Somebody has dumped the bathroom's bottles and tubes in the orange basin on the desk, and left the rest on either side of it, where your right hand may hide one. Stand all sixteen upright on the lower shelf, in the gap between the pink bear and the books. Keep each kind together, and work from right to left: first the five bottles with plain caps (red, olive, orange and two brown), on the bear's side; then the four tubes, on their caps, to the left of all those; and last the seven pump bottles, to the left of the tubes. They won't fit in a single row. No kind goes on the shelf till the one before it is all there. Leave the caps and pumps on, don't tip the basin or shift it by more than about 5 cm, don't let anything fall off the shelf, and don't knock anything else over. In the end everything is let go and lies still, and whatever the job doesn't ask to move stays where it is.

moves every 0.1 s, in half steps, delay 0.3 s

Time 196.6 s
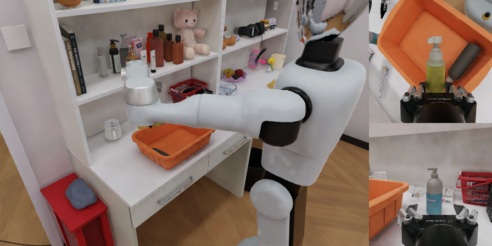C533 R527693585412519544545500589084e661620534 L460667508513594533503533406041e469585396

L474454498519472479490
L479452502520474481490
L476454500520474481490
L477454501519474479490
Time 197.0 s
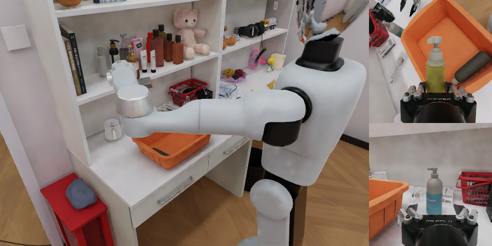C533 R527693585412519544545500589084e661620534 L455657508519585548527543414041e468586385

L476454500519472479490
L476452500519472479490
L477452498520474478490
L477452501520474478490e505526459
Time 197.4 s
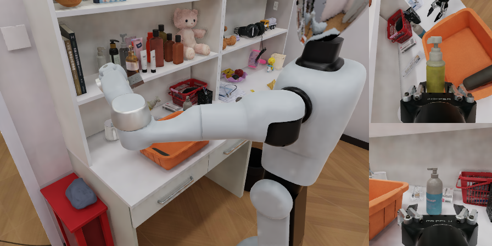C533 R527693585412519544545500589084e661620534 L450648508520575563550548428041e468589376

L474454498519472479490e507526460
L477452501519474479490
L477452501519474479490
L475452501519474479490
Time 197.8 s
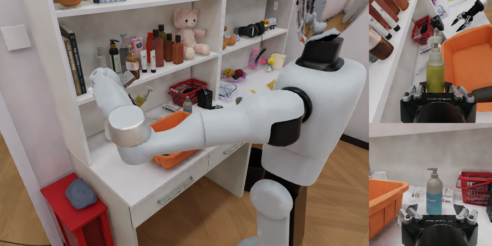C533 R527693585412519544545500589084e661620534 L445639507517562576571546447041e469592367

L474454498519474479490
L474452498519474479490
L476454500519474479490
L476452503519474479490
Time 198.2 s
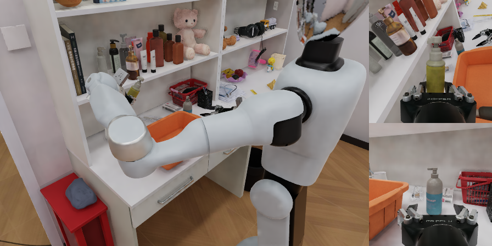C533 R527693585412519544545500589084e661620534 L439630507510549587586540468041e470595360

L476454503519474479490
L475452504519474479490
L475454504517474478490e509526487
L475452507517474478490e508528494
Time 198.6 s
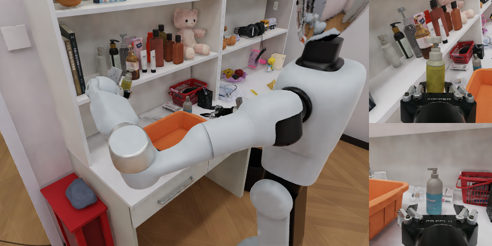C533 R527693585412519544545500590084e661620534 L433621507499536593596528491041e472598354

L474452511519474479490
L476452524519476479490
L473454532519476476490
L475468551513484485490
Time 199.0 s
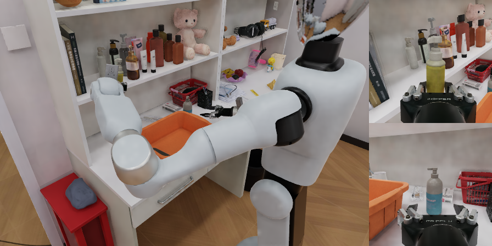C533 R527693585412519544545500590084e661620534 L426612507484526595598512513041e473602353

L479482565505492494490
L475490569503494497490
L469492567
L471500568
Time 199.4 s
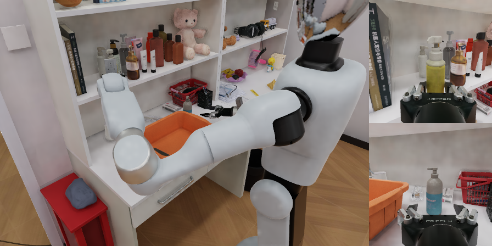C533 R527693585412519544545500590084e661620534 L422606517476520595597499525041e472605361

L472500569
L478498545
L477502544
L474504558
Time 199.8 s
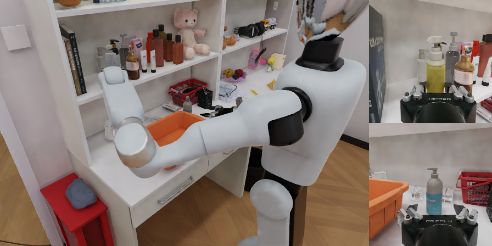C533 R527693585412519544545500590084e661620534 L418605531475519595597499526041e471606375

L483504560
L478506548
L475508537
L484506532
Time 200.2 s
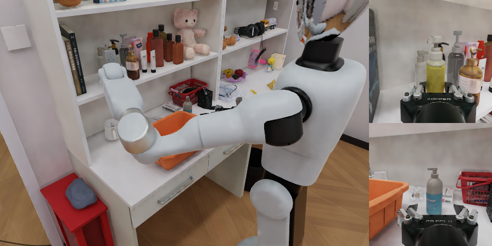C533 R527693585412519544545500590084e661620534 L416606542475519595597498526041e471605387

L487506526
L488504522
L490504520
L494500513
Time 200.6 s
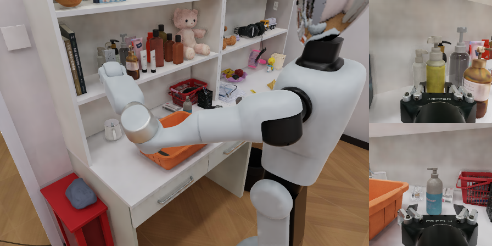C533 R527693585412519544545500590084e661620534 L413608549474519595596498526041e472604395

L495502509
L495506509
L498508511
L497510506
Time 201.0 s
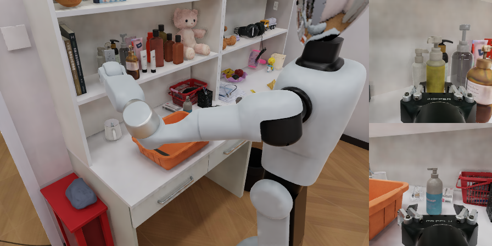C533 R527693585412519544545500590084e661620534 L412609551474519595596498527041e472604399

L497510503
L499508501
L500504503
L500504503
